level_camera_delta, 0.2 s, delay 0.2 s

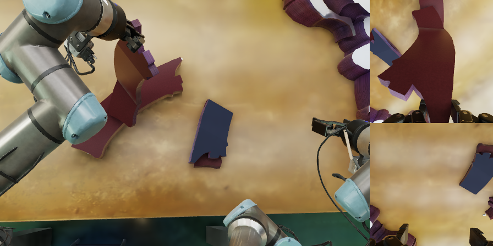R 523 818 229, -1 88 48, -100 -2 0, 87. L -14 715 401, 38 86 33, -66 0 75, 39. Camera 1236, 15 96 25, 99 -15 0

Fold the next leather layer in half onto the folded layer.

R500500500500500500501 L571451425506482492463
